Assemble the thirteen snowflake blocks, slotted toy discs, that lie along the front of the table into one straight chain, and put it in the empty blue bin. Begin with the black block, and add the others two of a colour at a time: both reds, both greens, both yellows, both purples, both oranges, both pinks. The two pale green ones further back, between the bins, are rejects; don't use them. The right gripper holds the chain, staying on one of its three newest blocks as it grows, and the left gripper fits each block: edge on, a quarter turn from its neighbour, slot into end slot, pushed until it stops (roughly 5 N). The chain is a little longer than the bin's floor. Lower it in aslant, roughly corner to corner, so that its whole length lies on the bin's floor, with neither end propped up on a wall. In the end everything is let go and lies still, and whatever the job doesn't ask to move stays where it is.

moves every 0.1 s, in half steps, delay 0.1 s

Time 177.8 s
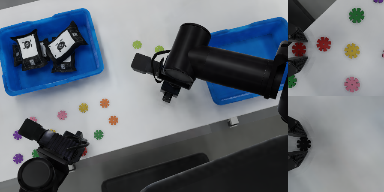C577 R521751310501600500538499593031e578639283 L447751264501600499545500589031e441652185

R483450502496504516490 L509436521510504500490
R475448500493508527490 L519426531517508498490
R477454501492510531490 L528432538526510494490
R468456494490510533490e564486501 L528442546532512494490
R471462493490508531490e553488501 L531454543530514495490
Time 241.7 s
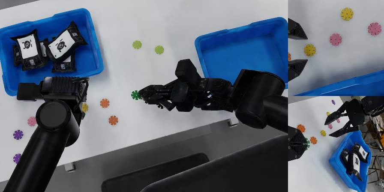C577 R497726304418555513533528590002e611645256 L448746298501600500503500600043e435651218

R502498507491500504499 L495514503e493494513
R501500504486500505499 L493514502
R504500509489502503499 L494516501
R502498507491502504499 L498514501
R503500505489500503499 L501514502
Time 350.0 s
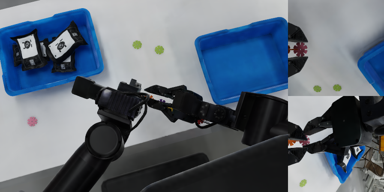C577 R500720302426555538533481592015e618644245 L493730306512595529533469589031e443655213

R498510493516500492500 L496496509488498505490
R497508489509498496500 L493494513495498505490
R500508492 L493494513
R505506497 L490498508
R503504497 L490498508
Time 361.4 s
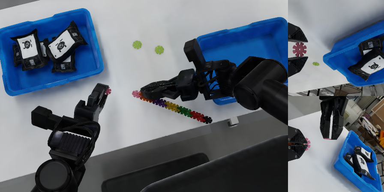C577 R498726305412548497528557577002e605649256 L471728310523565572518424563031e430649189

L542506498515506497490
L535504498511506497490
L519504496507502498490
L515504497
L515504496
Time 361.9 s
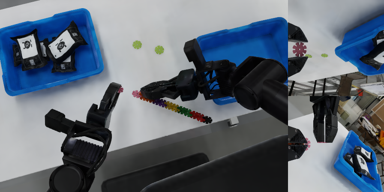C577 R498726305412548497528557577002e605649256 L478728310527558577519418555031e434650189

L517502496
L515502496
L515500497
L515500497
L511500498
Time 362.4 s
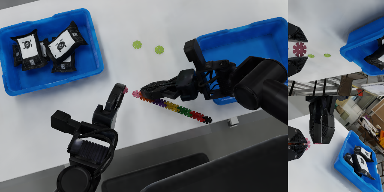C577 R498726305412548497528557577002e605649256 L482728310527558577519418555031e436651189

L507500498
hold
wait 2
L501502496500502498490
L503504495500504498490
L501506494
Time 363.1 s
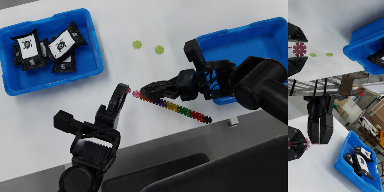C577 R498726305412548497528557577002e605649256 L484728309528557577518418554031e437651189

L505504497
L509502498
L511500497
L509500496
L509500496
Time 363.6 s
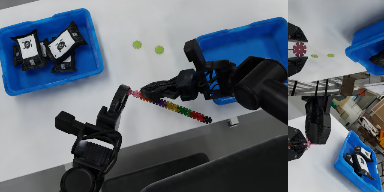C577 R498726305412548497528557577002e605649256 L485729308528558577519418554031e437652189

L509500496
L511500497
L511500497
L511500497
L514500495
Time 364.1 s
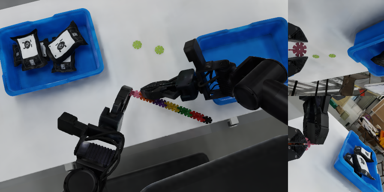C577 R498726305412548497528557577002e605649256 L487729308528558577519418554031e438652188

L518500492
L518500494
L516500494
L514500495
L514500495
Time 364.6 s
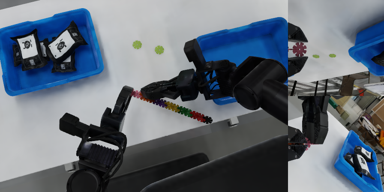C577 R499727305412548497528557577002e605649256 L488729308527558577519418554031e438652188

L512500495
L512500495
L511500497
L509500496
L509500496
L502500499500502500514
L498500500500502500514
L485490492500500500511
L462480489
R510498509500506498499 L445468480
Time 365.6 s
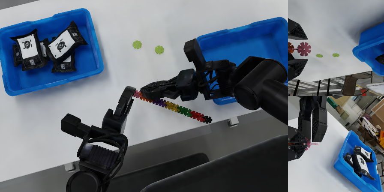C577 R498726306412547498529557577002e606648255 L487726305530557576518418554042e436650186

R520494519501514496499 L436460474
R523498514501512496499 L445468482
R536496521499518494499 L456476487
R551492537500530492499 L461476491
R544494529499522494499 L466482496
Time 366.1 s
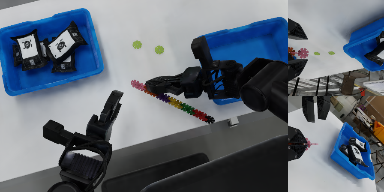C577 R505724313415551513543554572002e610647252 L479719301529557576518418554042e429645181

R544494523499522494499 L475494500
R553490536500530492499 L485498503
R546494523500522492499 L486498505
R546500522500522492499 L486498505
R554498532502528492499 L485498504
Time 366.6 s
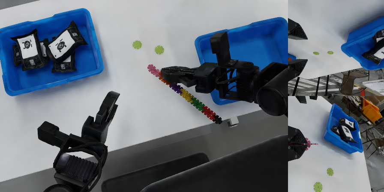C577 R517721322424556533563550560002e616645245 L478718300529558576519418554042e427644180

R546500523501522494499 L485498504
R548502522499522494499 L491500504
R558502533500530492499 L495500503
R548502524501524494499e501504469 L498500501
R545504519501522494499e496506466
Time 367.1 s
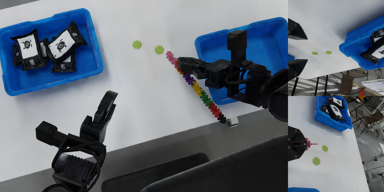C577 R528721329435559548576546546002e619645239 L476718300528558577519418554042e427644180

R557506526500530492499
R546504522499524494499
R547502520499522496499
R559504527501530494499
R549504520501524494499
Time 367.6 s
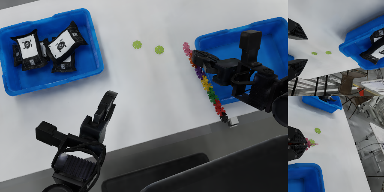C577 R542722337454562563588540525002e617646233 L476718300528558577519418554042e427644180

R546506515499522494499
R560504525500530492499
R545502517501522494499
R544504513501522494499
R563504521502530492499
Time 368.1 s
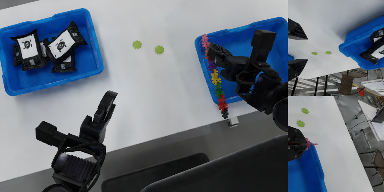C577 R555722342473564572594534505002e614648228 L476718300528558577519418554042e427644180

R546504515501522496499
R549504512499524494499
R566504518500532490499
R546504513501522494499
R547504511501522494499
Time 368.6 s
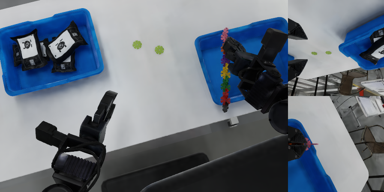C577 R567723346491564576595529486002e610650226 L476718300528558577519418554042e427644180

R564502518502532492499
R544502513501522496499
R544502513501522494499
R566502516500532490499
R541502510501522496499
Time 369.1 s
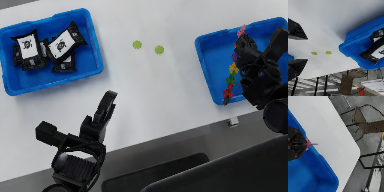C577 R581723349515563576590523463002e605652226 L476718300528558577519418554042e427644180

R541500510501522496499
R555502509502528492499
R541500510501522494499
R533500508501518496499
R535498507501520494499e499502522
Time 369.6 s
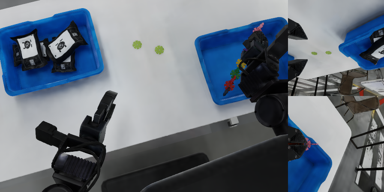C577 R591723351532561572582520447002e599655228 L476718301528558577519418554042e427644180

R534500506501518494499e502500525
R521502507499510496499
R517502504499510498499
R510500502500506498499
R510500500500506498499
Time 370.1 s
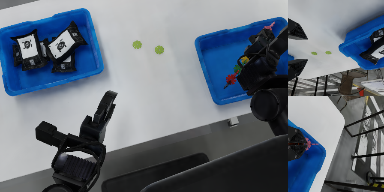C577 R597723353542560568576518438002e598655232 L476718301528558577519418554042e427644180

R515502499500506498499e511496515
R516500502500508498499e512496519
R516500504501506496499
R507500504500506498499
R504502501
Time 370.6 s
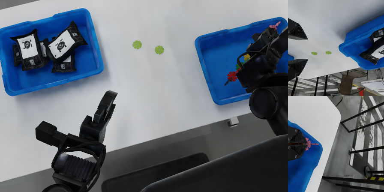C577 R601723353547559566572517433002e598655234 L476718301528558577519418554043e427644180

hold
hold
hold
R501516496
R504530493498498500499
R503554486
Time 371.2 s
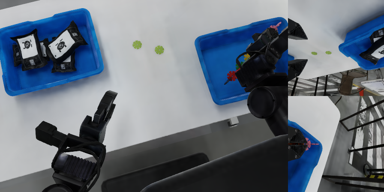C577 R601726352547559565572517433002e597655235 L476718301528558577519418554043e427644180

R505560487498496500499
R501546488e502500511
R501536494e500500516
R500534502
R496538499
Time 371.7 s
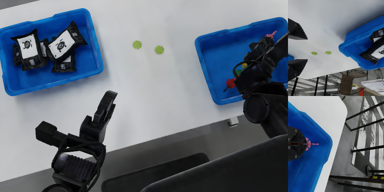C577 R602737351546559566573516434002e595656237 L476718301528558577519418554043e427644180

R496530499
R498518500
R498514501e504498515
R498514501e504498517
R500514502
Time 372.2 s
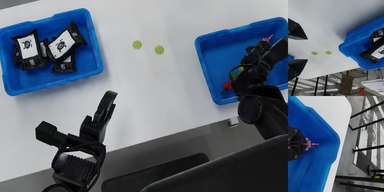C577 R602742350546560566573516434002e592656241 L476718301528558577519418554043e427644180

R500514500
R498514500
R498514501
R498508501
Re506498508
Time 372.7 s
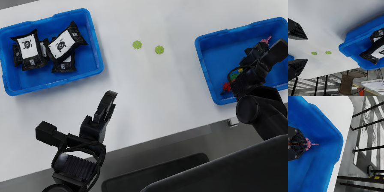C577 R602745351546560566573516434002e591656243 L476718301528558577519418554043e427644180

hold
hold
hold
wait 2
R500502498500500500540
R500502498500500500540
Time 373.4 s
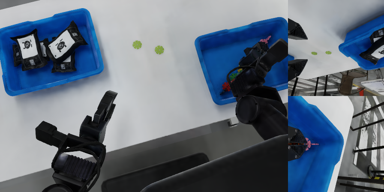C577 R602745351546560566573516434008e591656244 L476718301528558577519418554043e427644180

R500500500500500500535
R498500500500500500516
R500500500500500500506
hold
hold
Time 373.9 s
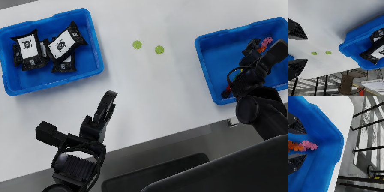C577 R602745350546560566573516434042e592656243 L476718301528558577519418554043e427644180

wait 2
R500480500
R498462500
R496434493
R492418484
R490408483
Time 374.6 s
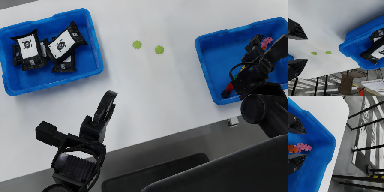C577 R601733350547559565573516433043e599654239 L476718301528558577519418554043e427644180

R490408483
R495426488
R498444493
R501474496
R502492500
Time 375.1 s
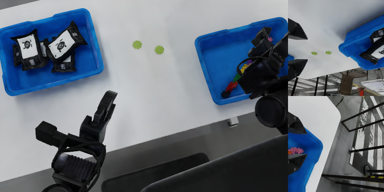C577 R599716348546559566573517434043e609651234 L476718301528558577519418554043e427644180

hold
hold
hold
hold
hold
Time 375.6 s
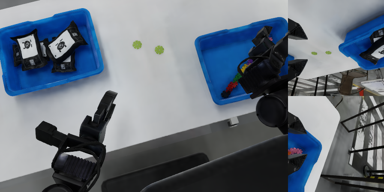C577 R599716348546559566573516434043e609650234 L476718301528558577519418554043e427644180

hold
hold
hold
hold
hold
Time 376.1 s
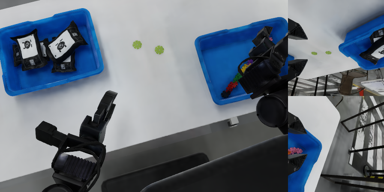C577 R600716347546559566573516434043e609650234 L476718301528558577519418554043e427644180

hold
hold
hold
hold
hold
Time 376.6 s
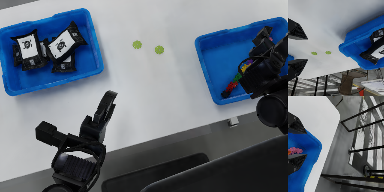C577 R600716347546559566573516434043e609650234 L476718301528558577519418554043e427644180

done
